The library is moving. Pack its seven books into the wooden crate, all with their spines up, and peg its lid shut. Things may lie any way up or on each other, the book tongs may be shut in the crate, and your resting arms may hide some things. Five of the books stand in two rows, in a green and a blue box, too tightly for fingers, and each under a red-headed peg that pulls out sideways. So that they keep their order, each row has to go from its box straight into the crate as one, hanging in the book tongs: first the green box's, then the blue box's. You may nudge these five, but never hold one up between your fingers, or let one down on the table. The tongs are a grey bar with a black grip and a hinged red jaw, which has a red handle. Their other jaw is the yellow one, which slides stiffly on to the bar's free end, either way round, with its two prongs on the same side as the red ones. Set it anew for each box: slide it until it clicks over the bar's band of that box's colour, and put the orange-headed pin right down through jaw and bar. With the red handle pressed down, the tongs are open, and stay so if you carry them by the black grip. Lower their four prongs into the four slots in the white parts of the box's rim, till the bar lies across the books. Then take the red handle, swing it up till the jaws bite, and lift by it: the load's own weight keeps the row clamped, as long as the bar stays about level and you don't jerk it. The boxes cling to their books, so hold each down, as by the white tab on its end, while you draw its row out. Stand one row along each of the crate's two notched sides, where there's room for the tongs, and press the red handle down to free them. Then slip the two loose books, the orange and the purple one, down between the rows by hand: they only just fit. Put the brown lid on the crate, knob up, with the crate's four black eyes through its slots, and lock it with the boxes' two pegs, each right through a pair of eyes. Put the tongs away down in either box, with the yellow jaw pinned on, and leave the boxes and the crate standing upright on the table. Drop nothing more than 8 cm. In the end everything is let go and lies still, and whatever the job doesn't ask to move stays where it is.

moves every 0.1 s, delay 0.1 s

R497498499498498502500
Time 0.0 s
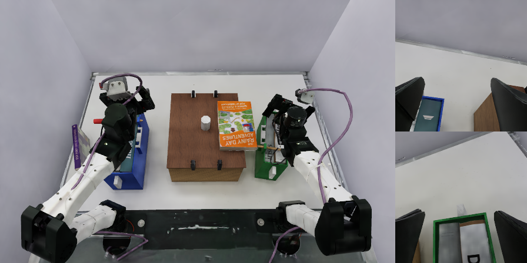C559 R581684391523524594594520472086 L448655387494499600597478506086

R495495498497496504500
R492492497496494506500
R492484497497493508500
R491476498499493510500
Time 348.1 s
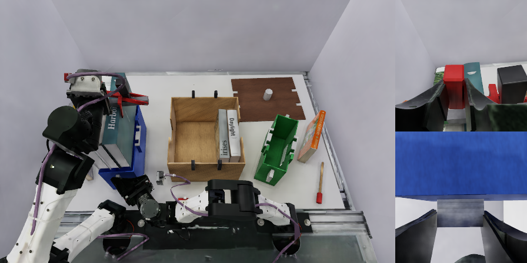C559 R427698323436502577499600496050 L435615363495489599598516507020

R498506496502497496490 L508490498498506502490
R498505496502497496490 L507492499498505502490
R498504496502497496490 L507492499499505502490
R498503496502497497490 L509490499500506502490
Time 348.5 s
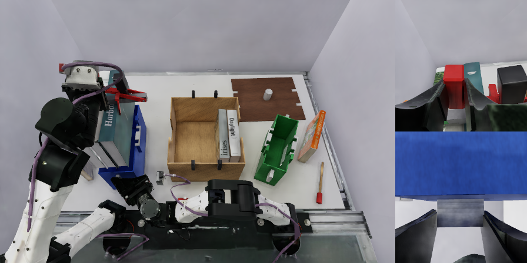C559 R427698323436502577499600496050 L435613362495491600598517506020

R498502496502498497490 L508488499501505501490
R498501496502498497490 L508487499501505501490
R498501496502497497490 L508488499501505501490
R498501496502497497490 L507491499501505501490
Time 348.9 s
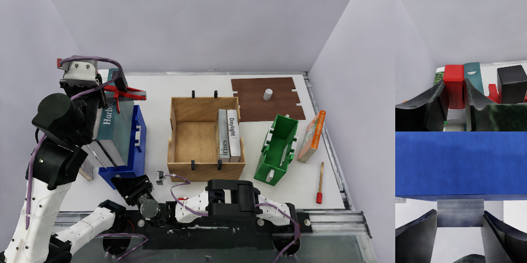C559 R427698323436502577499600496050 L435610362495492600598517506020

R498501496502497497490 L507495499501505501490
R498501496502497497490 L507497499501505501490
R498501496502498497490 L508498499501505501490
R498501496502498497490 L508497499502505501490
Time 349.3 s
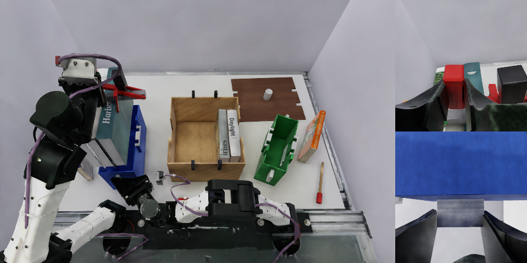C559 R427698323436502577499600496050 L435609362495492600598517506020

R498501496502498497490 L508496500502505501490
R498501496502498498490 L507496500502505501490
R498501496502498498490 L507496500502505501490
R498501496502498498490 L505496499502503500490
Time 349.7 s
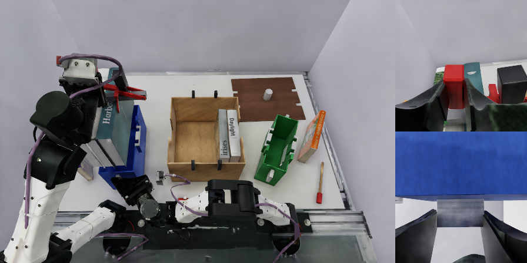C559 R427698323436502577499600496050 L436609362498492600598518503020

R498501496502498498490 L503497499
R499501497502498498490 L500497499
R499500498 L499497499
R499500498 L500497499
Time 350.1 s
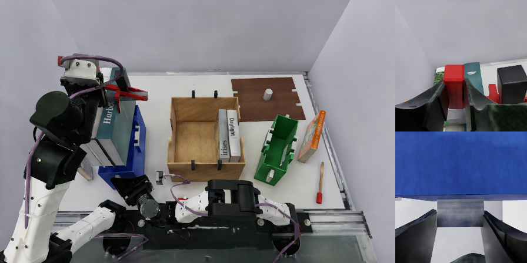C559 R426698322435502576500600497050 L437609362499492600598518502020

R499500498
hold
L499502502
L498503502
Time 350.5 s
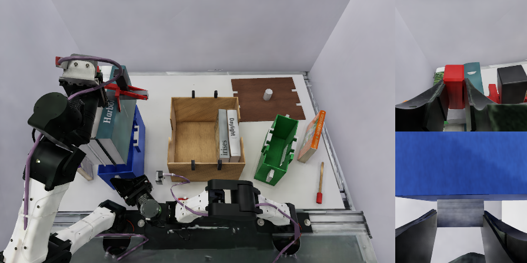C559 R426698322435502576501600498050 L437608362500490599598518502020

L498503502
L499504502
L499503501
R501501499499500500537 L499503502
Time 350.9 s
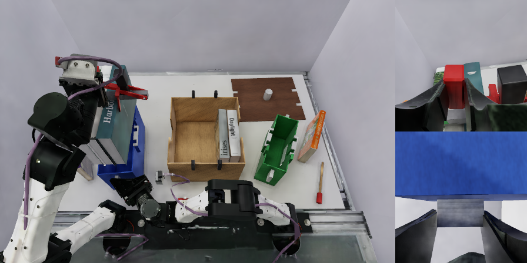C559 R426698322435502576501600498050 L437608362500490599598518502020

R501501499499500500537 L499503502
R501500499499500500534 L500503502
R499492499499500505500 L501503501
R498487499498500507500 L501503501
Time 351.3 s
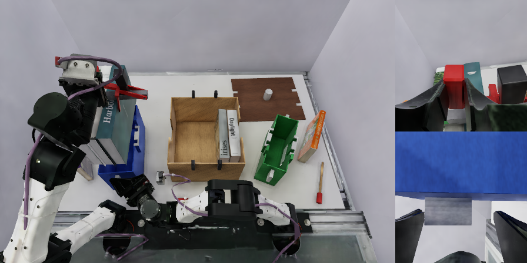C559 R427702322435505576507600499085 L437608362500490599598518502020

R498487500498500507500 L500503501
R498487500498500507500
R503487494499500507500
R508488487499500506500
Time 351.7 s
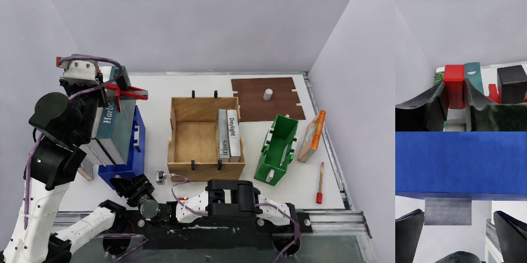C559 R427702322435505576506600499085 L437608362499490600598518502020

R515490482499501505500
R520492478499501503500
R525486473499501504500
R529484471499502503500
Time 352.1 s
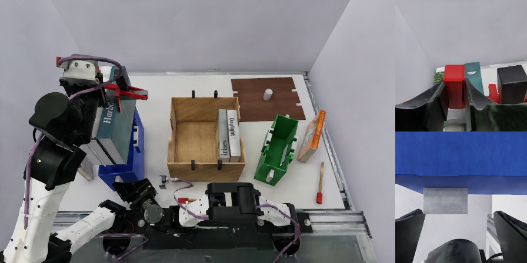C559 R431703316434504575505600498085 L437608362499490600598518502020

R531483472499503504500
R530480474500503505500
R532474484500505505500
R534471493500506503500
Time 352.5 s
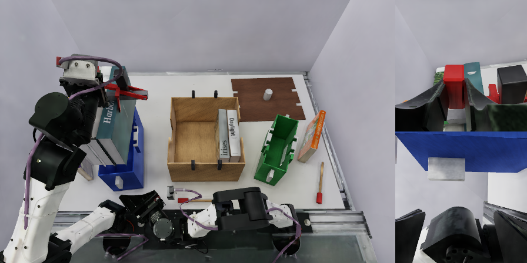C559 R438703306433505574506600499085 L437608362499490600598518502020

R539465502501507501500
R543462507501507499500
R546466508502507497500
R536478506502506495500
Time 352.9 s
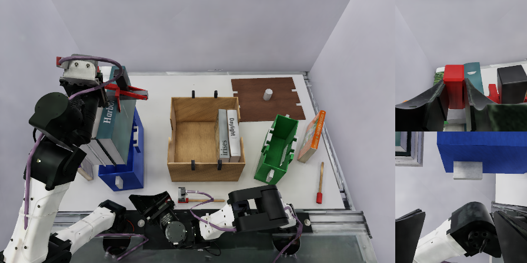C559 R450692306436503577503600499085 L437608362499490600598518502020

R535484505503506492496
R535487505504506490500
R542485506505506488500
R535485506505505490500
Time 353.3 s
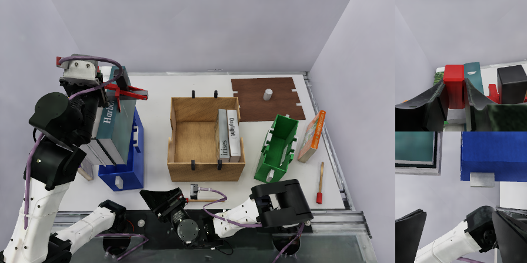C559 R460685307439503579505600500082 L437608362499490600598518502020

R536484507505505490500
R537488507505505488500
R543490508506505486500
R536491507506505488500
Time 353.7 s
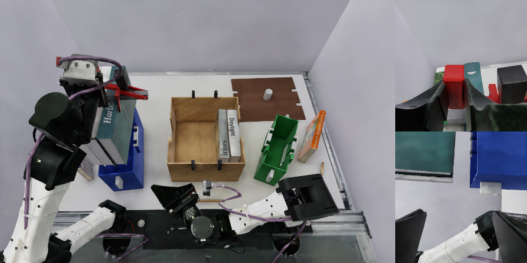C559 R470676309442503581507600502082 L437608362499490600598518502020

R536491508506505487495
R535494509507505485495
R540492510508504484500
R535493509507504486500
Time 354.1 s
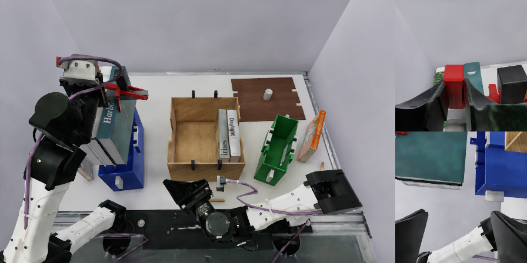C559 R480668311444502583510599504078 L437608362499490600598518502020

R534493510507504486500
R533496511508504484500
R537494513509503483500
R532496511508503485500
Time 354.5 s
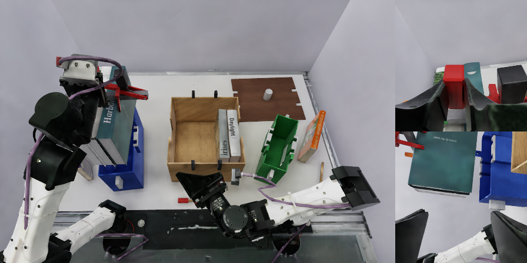C559 R489661314446501584514599508078 L437608362499490600598518502020

R532496514508503485495
R530499516509503483495
R533497519509503482500
R528499517508502484500
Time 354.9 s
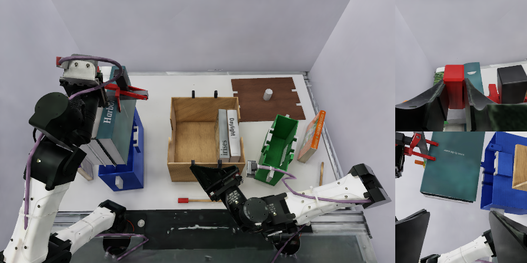C559 R500653318448498586517598512074 L437608362499490600598518502020

R526499516508502483500
R524498517508501482500
R527494520509501482500
R523491516507500485500
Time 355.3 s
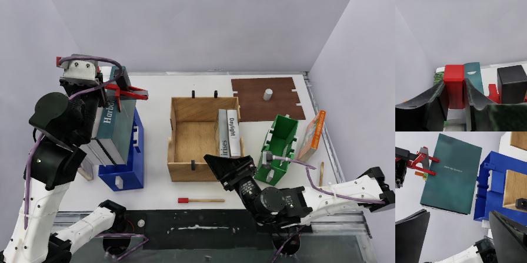C559 R509651325452498588526595517074 L437608362499491600598518502020

R524487516507500486500 L510498506500502500490
R523488516507500485500 L520496511500503500490
R523490519507500485500 L525494514500504500490
R523490520506500485495 L532487516502504500490
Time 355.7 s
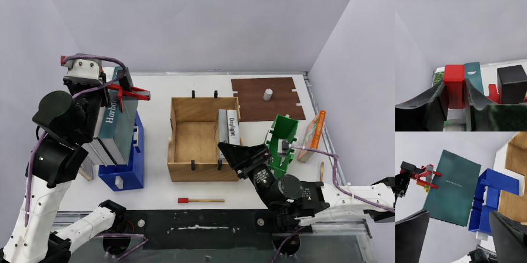C559 R519644332456496589532593520074 L442611365504494600598519498020

R521490519505500485495 L532478515505502498490
R513495512504498487500 L522471508507500497490
R511497511503498487500 L521468506508499497490
R511497511503498487500 L522466506508498496490
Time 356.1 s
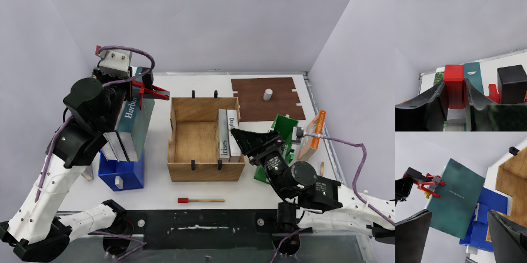C559 R527641338459495591539589522069 L455613371511498599597521490020

R510495510502498489500 L516466503509497496490
R513492513503500490500 L522467504508497496490
R513493513502500489500 L524470504508497497490
R510495510502500490500 L517471501507496498490
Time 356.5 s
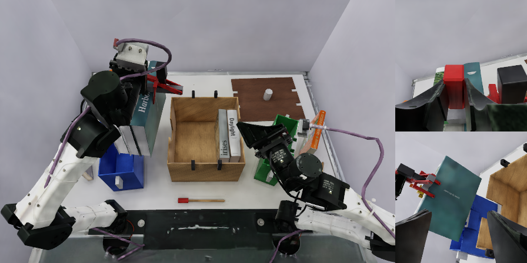C559 R532639343462496592546586523069 L465610374511496599597521490020

R512493513502502490500 L522472501507496497490
R510494514502502489500 L524473499506495497490
R508497513501502490500 L517473497506494497490
R512495516501505490495 L522475496506495497490
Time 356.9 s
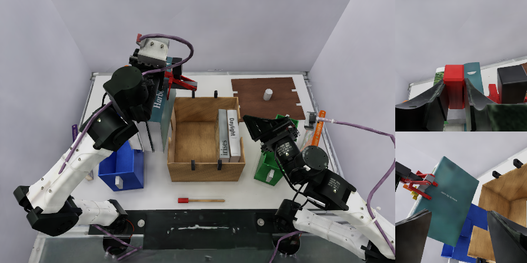C559 R538637349469496595553582521069 L477608376512494599597521489020

R512495516501505489495 L523478494505494497490
R510494514501505490500 L516478493505493498490
R517495519501509489500 L521479492505494498490
R520496520500510488500 L523481491504494498490
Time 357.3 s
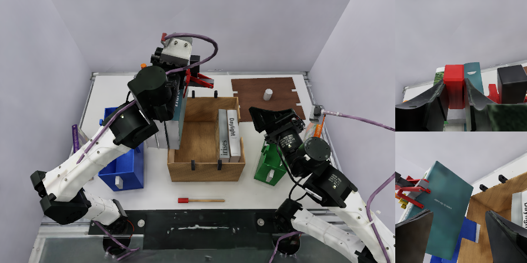C559 R542636354475497597560578518065 L488607376511492599598520491020

R518496518500509489500 L515481491503494499490
R525497521499512487500 L521483491503494499490
R527499522497513485500 L523487491503494499490
R525499519497511486500 L517488492503494500490
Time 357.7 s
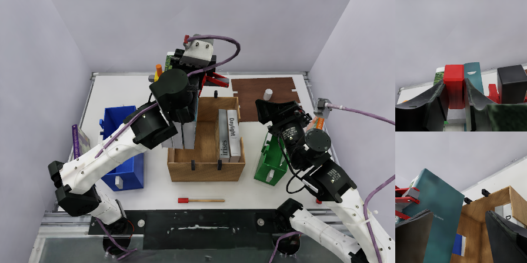C559 R549636360487500599569572509065 L498606374507490599598520495020

R530501521496512485495 L521493492502495500490
R531504521495511484495 L521496492502495501490
R529504519495510485500 L516494492501495501490
R531507518494510485500 L511498492501496501490
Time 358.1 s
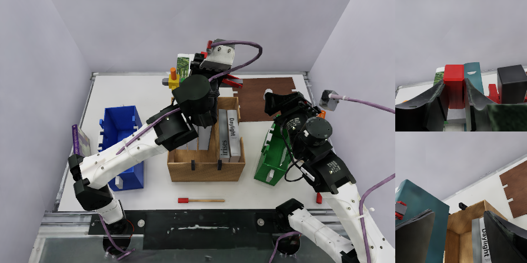C559 R560638368503505600578563495061 L508608373503488599598519499020

R532510517493508484500 L504501493
R534510516493508485500 L497503494
R537513512491508485495 L495502496
R534517508489505486495 L496503496500500504490
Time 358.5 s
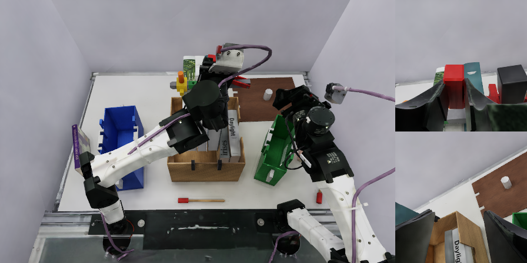C559 R572643374515511598584552481059 L510610373500487599599516502020

R535522505487505487500 L496499495500500505490
R525515502490503490500 L496496495500501504490
R522518500490501491500 L495496494499501504490
R523522499488500491500 L496497494499501505490
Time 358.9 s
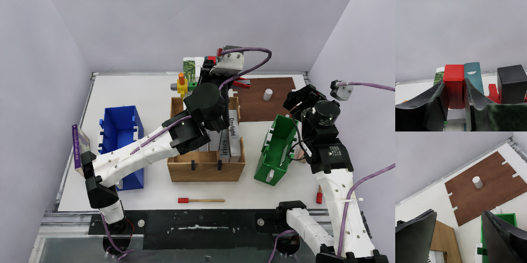C559 R582650375523520595586541470056 L510611373499486599599516503020

R529528498486501490500 L496497495499501505490
R525527498487501492500 L496497495499501505490
R521532498485499492500 L494496497500501503490
R522537497484498493500 L494495498
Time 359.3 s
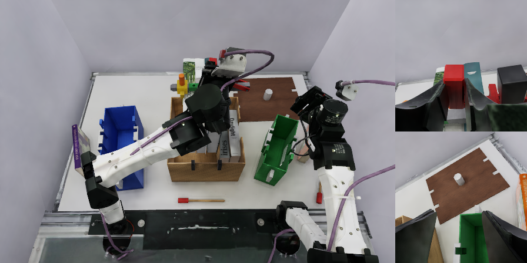C559 R591655374528527592588532464056 L511612372501488599598520502020

R528544496482499493500 L495494498
R523541496483499494500 L497496499
R520542496483498495500
R519541496483497495500 L505504502
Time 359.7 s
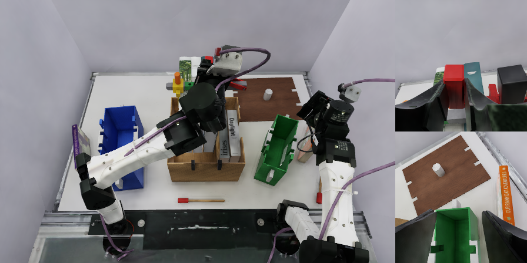C559 R599665373532538587588522458056 L508608371500487599598519502020

R525546495482497495500 L506506502
R521541495484498496500 L506505502
R518541494485497497500 L505504502
R517541495485496497500 L505502502
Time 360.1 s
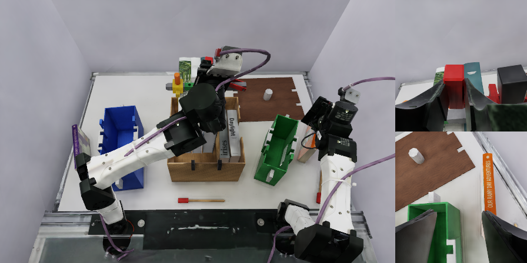C559 R607676371534548581588513455056 L508610371501487599598520502020

R519542494485497497500 L504501502
R519540495486497498500 L504502502
R514534496488497498500 L503502502
R511526497491497498500 L503502502
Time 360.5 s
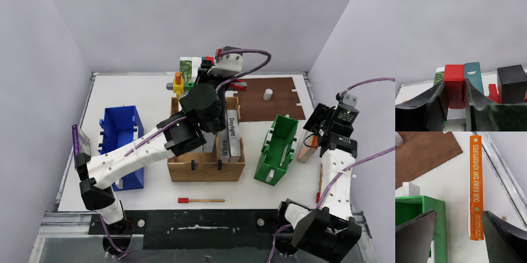C559 R612687369534558574589506455056 L508609371501487599598520501020

R509522498493498498500 L503502502
R508519499494498498500 L502502501
R508516499495498498500 L502502501
R508514500496498498500
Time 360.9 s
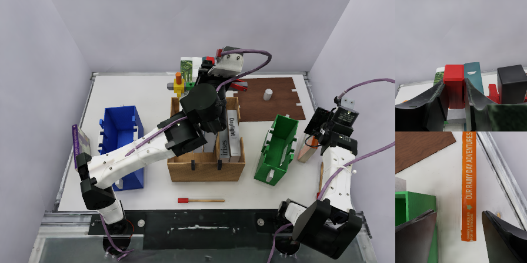C559 R614692368533563570590502455056 L509610371501487599598520501020

R507513500497499499500
R507513501497499499500
R506513501497499499500
R505511501
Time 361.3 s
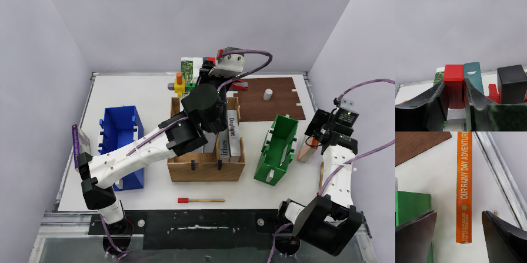C559 R616695368534565568590500456056 L509610372501487599598520501020

R504508501
R503505501
R503504501
R503504501
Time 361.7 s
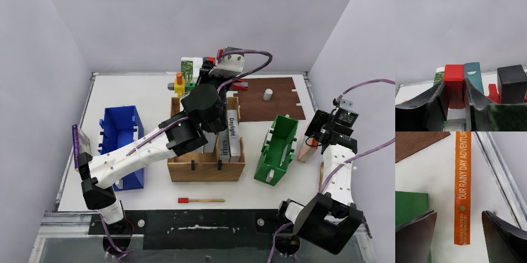C559 R616696367534565568590500456056 L509610372501487599598520501020

R503504501
R502504501
R501504501
hold
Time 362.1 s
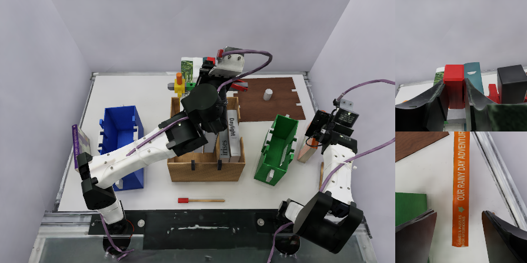C559 R617697368534566568590499456056 L509610372501487599598520501020

hold
hold
hold
hold
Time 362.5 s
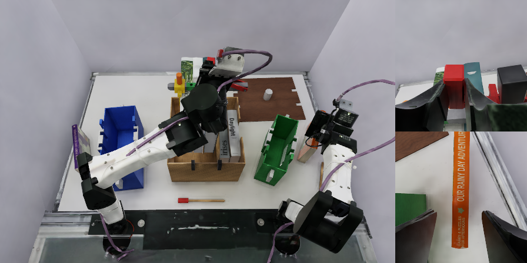C559 R617697368534565568590499456056 L509610372501487599598520501020

L499502499
L498505498
L498506498
L498509497
L496507496500500499490
L494504495
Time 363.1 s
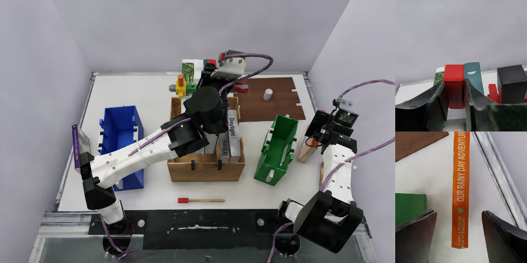C559 R617697368534565568590499456056 L511613372502487599598521501020

L500500500500500500490
L500500500
hold
hold
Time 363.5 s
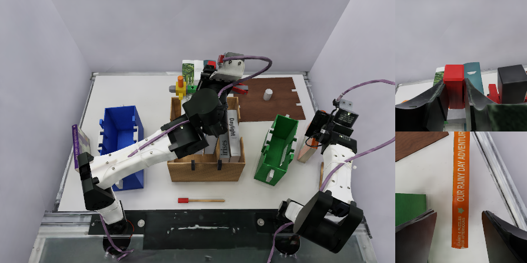C559 R617697368534565568590499456056 L510613371502487599598520501020

L501497500
L501494500
L501491500
L500489500
L499491499
L498494499
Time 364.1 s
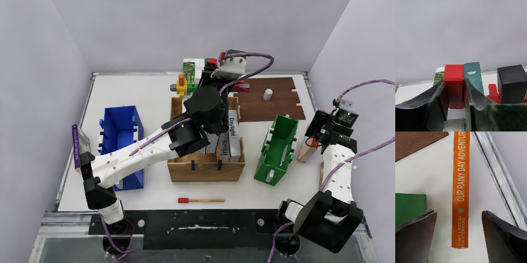C559 R617697368534565568590499456056 L511611372502487599598520501020

L499497500
hold
L499498500
L499498499
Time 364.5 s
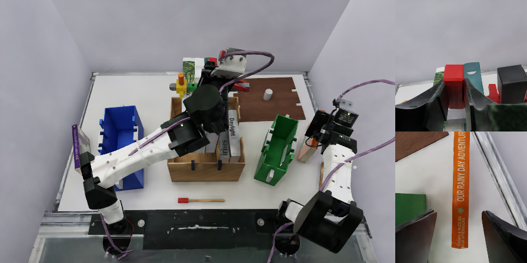C559 R617697368534565568590499456056 L511611372502487599598520501020

L499498499
L499498500
hold
hold
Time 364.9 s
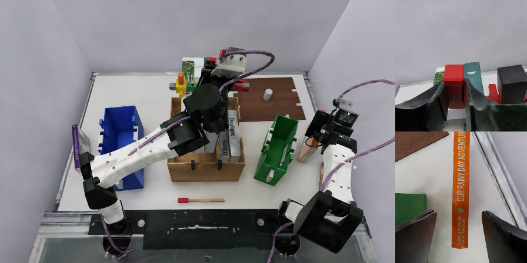C559 R617697368534565568590499456056 L510610372502487599598521501020

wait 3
L499503498500500499490
L497505497
L496506496500500498490
L495508495
L493508494501500497490
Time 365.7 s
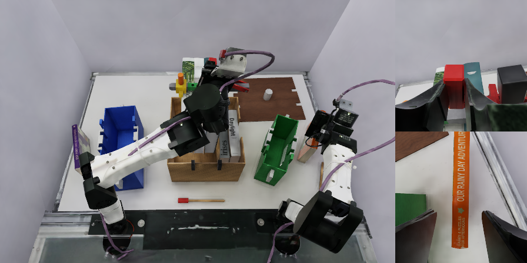C559 R617697368534565568590499456056 L511612372502488599598522501020

L490503493501500496490
L489500492502500495490
L487500494502499495490
L487499494502499495490
